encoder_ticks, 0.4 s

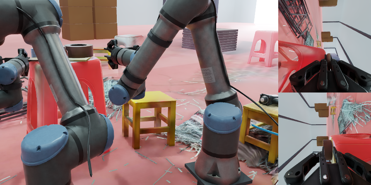R joints -42 -109 -127 55 54 89, 595 -34 540, 98 21 -1, -1 0 -100, 30. L joints -60 -123 -111 54 48 -91, 725 331 505, 98 -20 1, -1 0 100, 9. Camera -659 247 730, 90 -32 -29, -33 -94 0
1575,812,598,2677,2658,3066,30,1369,648,783,2668,2595,1015,9

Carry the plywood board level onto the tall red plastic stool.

1575,812,598,2677,2657,3066,30,1374,653,773,2673,2589,1014,31
